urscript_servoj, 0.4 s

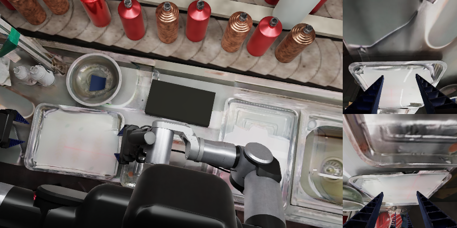R joints -56 -12 68 -102 -48 66 87, 198 205 63, -4 51 -86, -100 -8 0, 65. L joints -12 102 -60 -72 148 56 46, 174 549 59, 2 -26 -97, 100 8 0, 65. Camera 142 1 1076, 20 4 -98, 20 -98 0
servoj([-0.9808, -0.2180, 1.1866, -1.7855, -0.8354, 1.1507, 1.5193]) # right
rq_move(95) # right
servoj([-0.2108, 1.7886, -1.0425, -1.2530, 2.5904, 0.9693, 0.8055]) # left
rq_move(95) # left

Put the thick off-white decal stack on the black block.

servoj([-0.9710, -0.2103, 1.2017, -1.7564, -0.8249, 1.1286, 1.5083]) # right
rq_move(94) # right
servoj([-0.2103, 1.7689, -1.0454, -1.2567, 2.5781, 0.9487, 0.7988]) # left
rq_move(94) # left
